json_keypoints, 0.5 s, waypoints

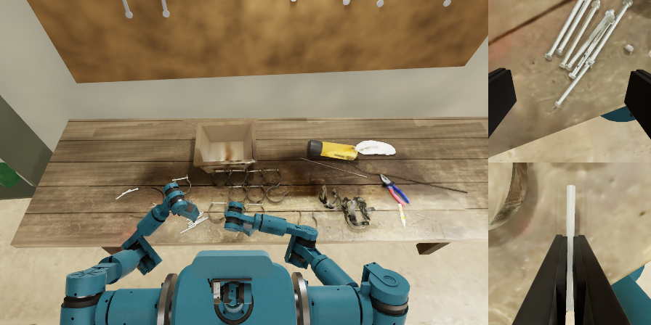R 399 -20 32, 10 -8 -99, -62 -78 0, 3. L 434 232 95, 7 -4 -100, -43 -90 0, 71. Camera -106 -16 1303, 57 -1 -82, -1 -100 1
{"right": {"points": [387.1, -10.9, 151.2, 406.0, -11.0, 32.2, 391.4, -29.4, 32.2]}, "left": {"points": [425.1, 236.0, 214.5, 414.1, 190.5, 95.0, 453.4, 272.8, 94.9]}}

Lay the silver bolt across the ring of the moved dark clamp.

{"right": {"points": [387.8, -11.4, 180.5, 405.5, -11.9, 61.4, 393.1, -27.6, 61.3]}, "left": {"points": [425.1, 236.1, 214.6, 413.9, 190.3, 95.0, 453.5, 273.2, 94.9]}}
